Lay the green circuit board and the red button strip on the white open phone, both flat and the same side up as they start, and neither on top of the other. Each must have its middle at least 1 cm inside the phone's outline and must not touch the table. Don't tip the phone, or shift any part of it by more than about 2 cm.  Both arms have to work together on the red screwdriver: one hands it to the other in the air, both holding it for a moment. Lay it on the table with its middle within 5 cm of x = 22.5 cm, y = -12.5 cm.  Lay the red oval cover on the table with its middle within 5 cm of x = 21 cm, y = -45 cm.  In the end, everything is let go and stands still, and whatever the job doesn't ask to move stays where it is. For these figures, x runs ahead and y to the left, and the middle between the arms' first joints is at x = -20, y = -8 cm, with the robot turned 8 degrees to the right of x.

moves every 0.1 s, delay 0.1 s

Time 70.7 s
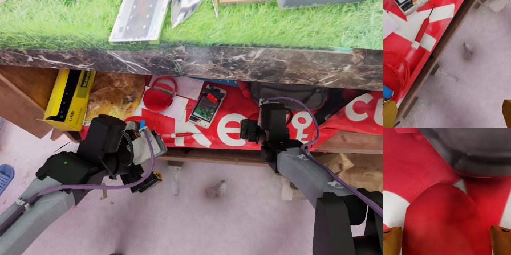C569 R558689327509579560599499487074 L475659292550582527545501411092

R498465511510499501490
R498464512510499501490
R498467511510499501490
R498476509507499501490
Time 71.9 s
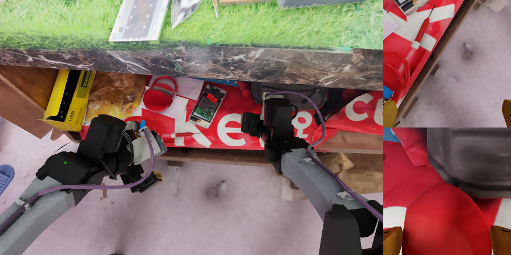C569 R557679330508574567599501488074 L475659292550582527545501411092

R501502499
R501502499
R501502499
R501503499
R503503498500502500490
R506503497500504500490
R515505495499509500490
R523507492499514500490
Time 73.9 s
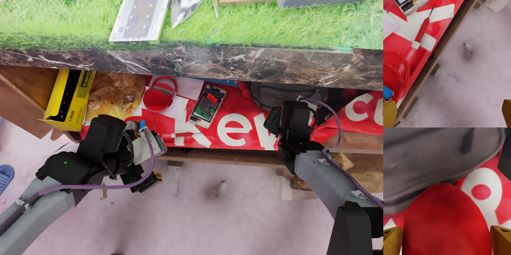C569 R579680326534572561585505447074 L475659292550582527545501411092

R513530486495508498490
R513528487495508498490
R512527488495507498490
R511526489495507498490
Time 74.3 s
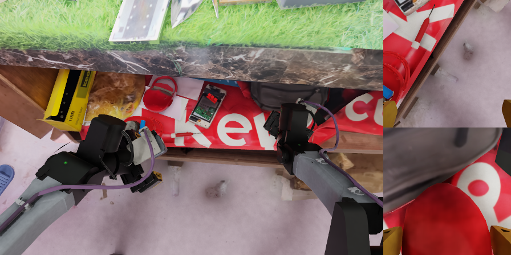C569 R580683325536572560583504445074 L475659292550582527545501411092

R510525489495506498490
R510524488495506498490
R510522488495506498490
R510521487495506498490
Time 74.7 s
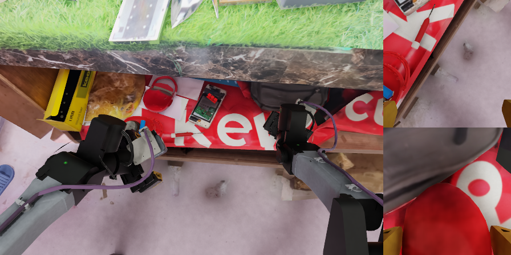C569 R580684326536572560583505444074 L475659292550582527545501411092

R510521487495506498490
R510521487495506498490
R508518489495505499490
R506510493497503499490
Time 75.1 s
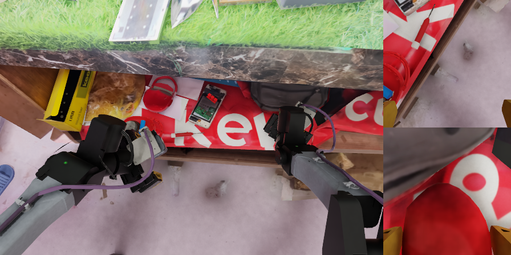C569 R582688324538573557581502442074 L475659292551582527545501411092

R503502497
R501500498
hold
hold
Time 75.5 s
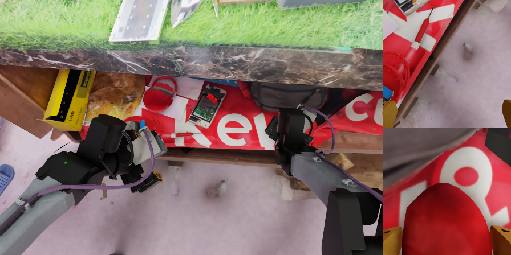C569 R583690322540573555580501440074 L475659292551582527545501411092

hold
R499500499499500500520
R499500499499500500520
R499500499499500500514
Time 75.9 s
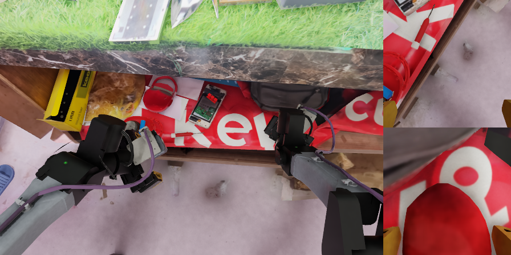C569 R583690322540573555580501440086 L475659292551582527545501411092

hold
hold
hold
R499495499
R500488500
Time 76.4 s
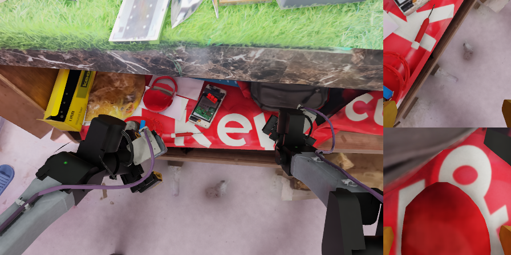C569 R583690322540574554580501440092 L475659292551582527545501411092

R500473500
R500459500
R497445499501497500500
R494436501504495500500
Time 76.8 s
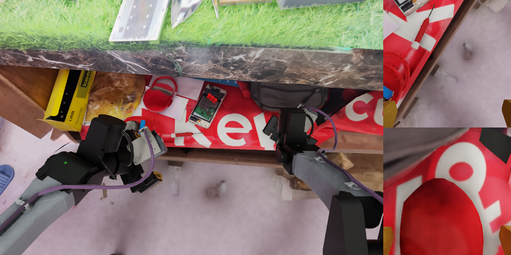C569 R583687320540576551580499439092 L475659292551582527545501411092

R486443495503488500500
R478455489501482500500
R468469482499475501500
R460480477498470501500
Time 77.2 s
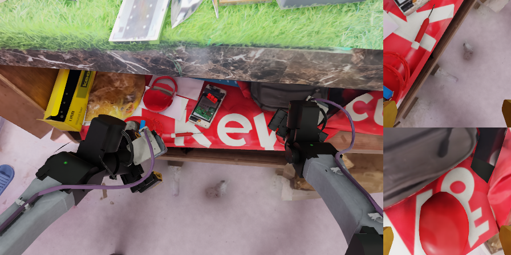C569 R582672319538573556583500444092 L475659292551582527545501411092

R455487473497467501500
R455486475498466501500
R456484478499467502500
R460483481500469502500
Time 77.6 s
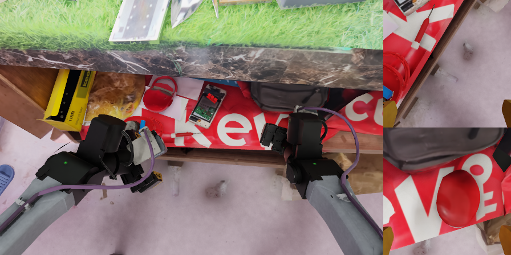C569 R571669311522576561594499467092 L475659292551582527545501411092

R464485483500473502500
R473490488500479502500
R475491489500482502500
R477491490501483502500
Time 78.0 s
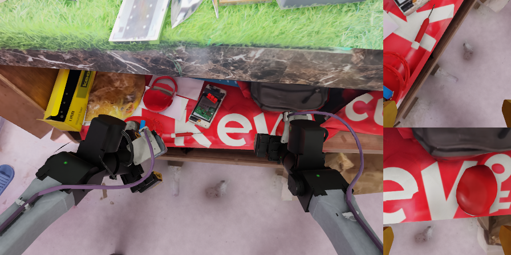C569 R564666307510577563599499486092 L475659292551582527545501411092

R477490489501484502500
R478489491502485502500
R479489492502486502500
R481490492502487502500
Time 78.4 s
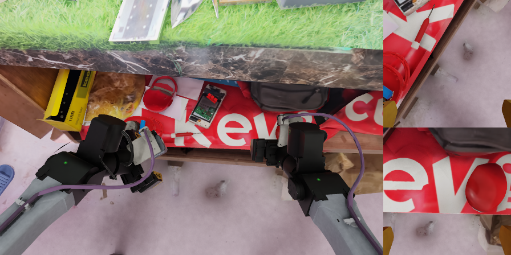C569 R560666305504578562600498495092 L475659292551582527545501411092

R482490492502487502500
R482489492502487502500
R483490493502489502500
R484491495502490503500
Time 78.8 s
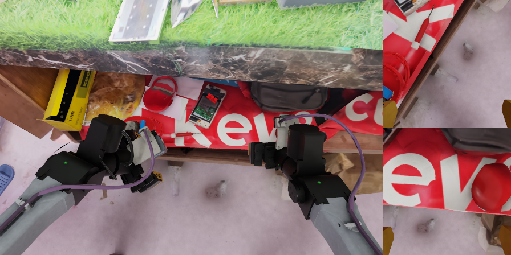C569 R558665304501578562600498501092 L475659292551582527545501411092

R486492496502492503500
R488492497503493503500
R489491497503493502500
R489491497503493502500
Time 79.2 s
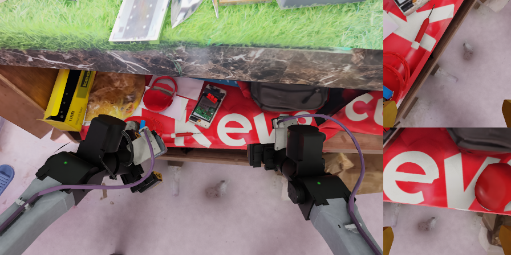C569 R557665303499579561600499503092 L475659292551582527545501411092

R490490499503494502500
R493494500502496502500
R496498500
hold
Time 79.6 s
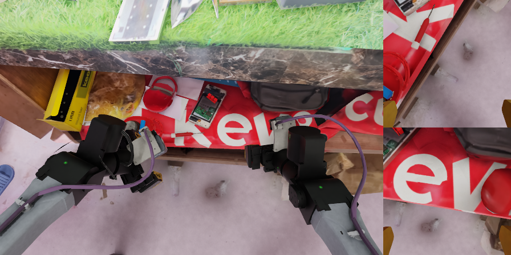C569 R554663303494577563600500509092 L475659292551582527545501411092

hold
hold
hold
hold
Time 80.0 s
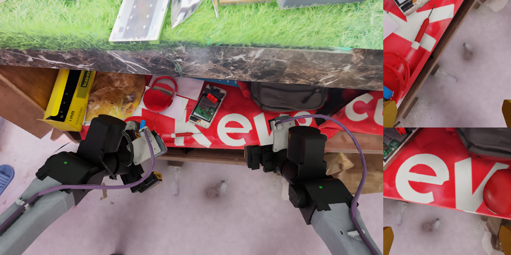C569 R554663303493577563600501509092 L475659292551582527545501411092

hold
hold
hold
hold
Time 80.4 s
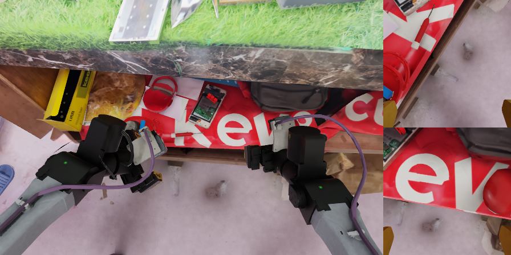C569 R554663303493577563600501509092 L475659292551582527545501411092

hold
hold
hold
hold
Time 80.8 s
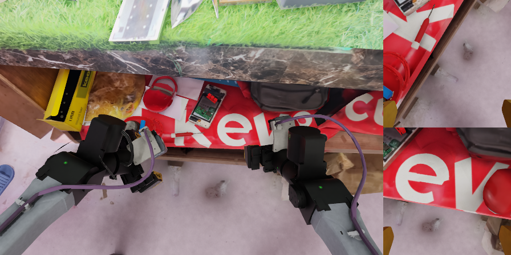C569 R554663303493577563600501509092 L475659292551582527545501411092

hold
hold
hold
hold
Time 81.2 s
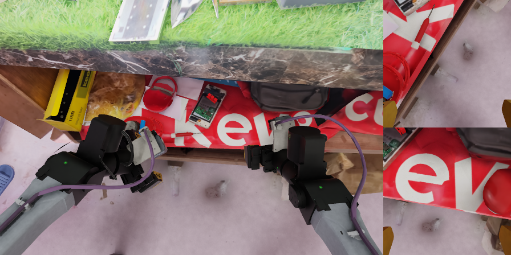C569 R554663303493577563600501509092 L475659292551582527545501411092

done
